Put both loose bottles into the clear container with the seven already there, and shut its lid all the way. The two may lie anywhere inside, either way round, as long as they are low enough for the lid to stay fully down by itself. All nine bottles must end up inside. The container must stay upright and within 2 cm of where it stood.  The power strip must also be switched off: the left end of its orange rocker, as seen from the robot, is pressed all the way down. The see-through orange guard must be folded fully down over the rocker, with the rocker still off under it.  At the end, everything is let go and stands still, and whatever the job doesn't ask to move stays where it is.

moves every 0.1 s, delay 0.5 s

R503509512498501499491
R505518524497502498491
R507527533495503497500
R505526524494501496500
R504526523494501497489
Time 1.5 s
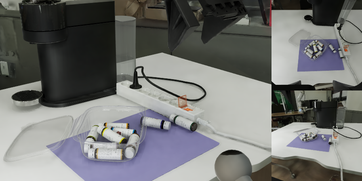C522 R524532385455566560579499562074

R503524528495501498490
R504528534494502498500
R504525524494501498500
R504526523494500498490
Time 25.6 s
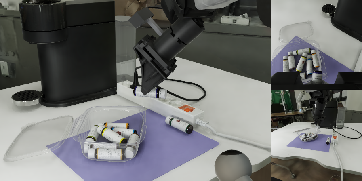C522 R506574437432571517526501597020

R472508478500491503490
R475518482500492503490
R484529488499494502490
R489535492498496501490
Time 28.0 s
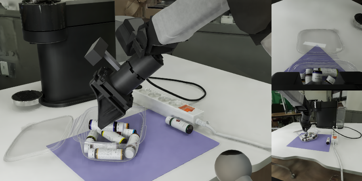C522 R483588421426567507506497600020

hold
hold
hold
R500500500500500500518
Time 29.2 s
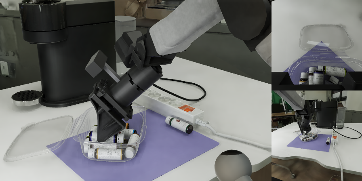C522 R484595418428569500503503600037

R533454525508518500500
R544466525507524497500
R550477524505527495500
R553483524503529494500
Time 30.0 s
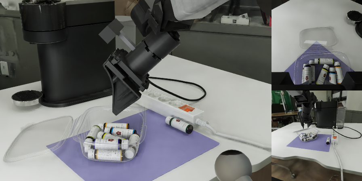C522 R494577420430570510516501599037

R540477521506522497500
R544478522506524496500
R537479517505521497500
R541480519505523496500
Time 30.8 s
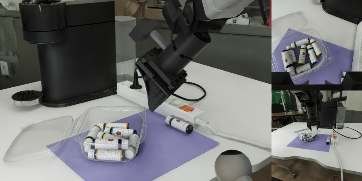C522 R515579428446576535551496586037

R531500518505522497500
R527507518504518497500
R521510514502514498500
R516516510500511498500
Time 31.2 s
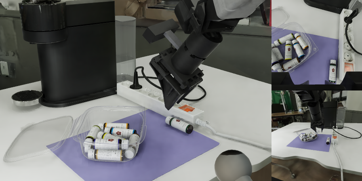C522 R525579431457578545565493575037

R512521507499510498500
R511520505499509497500
R510516504499508498500
R509512505499507498500
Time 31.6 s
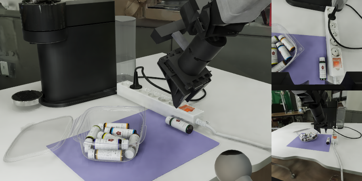C522 R530580436466576555576487564037

R507510505500506498500
R507510506500506498500
R507508506500506499500
R506507506500506499500
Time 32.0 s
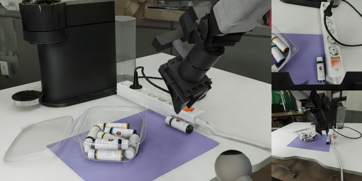C522 R532586438469576557579487560037

R506504506501505499500
R506501505501505499500
R505499505501504499500
R505499504501504499500
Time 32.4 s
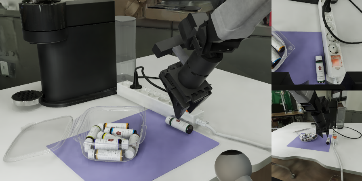C522 R532590438472577557580486558037

R505499504501504499500
R505499504501504499500
R505499503500503500500
R503499503
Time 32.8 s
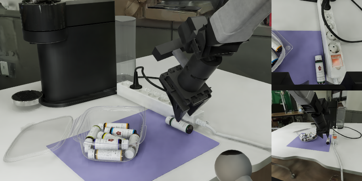C522 R532591439472577557581486557037

R502499502
R501499502
R500498502
R500498502
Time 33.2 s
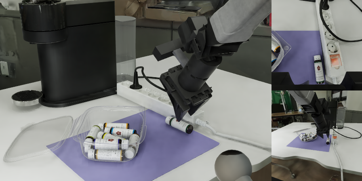C522 R533591439474577558582486556037

R499498502
R499498502
R499498502
R499497502
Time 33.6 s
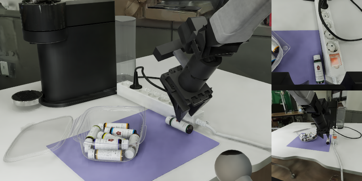C522 R533592439475577558582486555037

R499497502
R499498501
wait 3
R500507504500500500509
R500513508501500499509
R500513508
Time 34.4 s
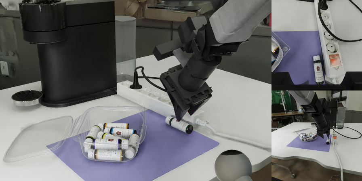C522 R533591439474577558582486555037

R501513507
R500509508
R500507510
R501504508
R501505507
R501505507
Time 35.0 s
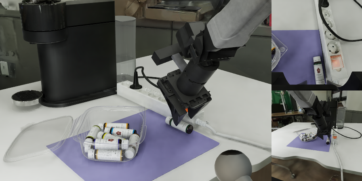C522 R533595440475578557582486555046

R501506508
R501507507
R501506507
R502503505
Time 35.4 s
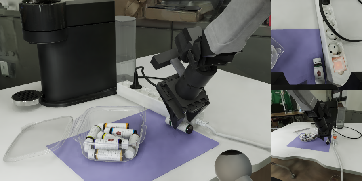C522 R532598442475578558582486555046

R502501505
R502499504
R503499504
R503499504
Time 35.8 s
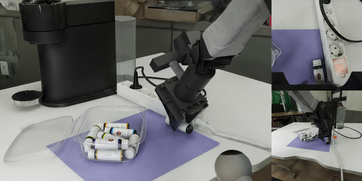C522 R532600443475578558582486555046

R503499504
R503500503
R502500502
hold
hold
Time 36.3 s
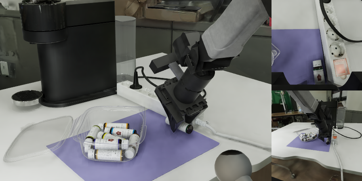C522 R531600444475578558582486555046

hold
hold
hold
R500500500500501500460
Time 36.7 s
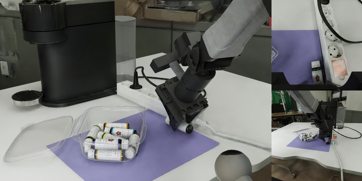C522 R532600444475577559582485555046

R500500500500501500460
R502486492500500501470
R504472485500500501481
R506455479499498501481
R507438476500497502482
R496427482503494504490
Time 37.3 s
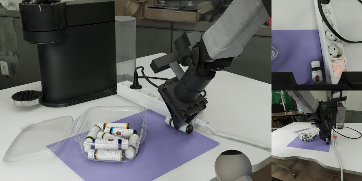C522 R532600444475577559582485555025

R486427484503492505490
R471447483501489505490
R458462487501487506490
R449470487500486506490
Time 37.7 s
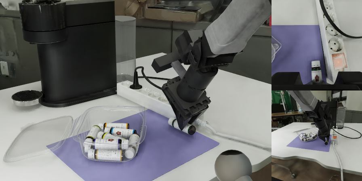C522 R534597440477580555582486555020

R444474486500486507490
R445478488500487507490
R447486486498488506490
R461494487496491504490
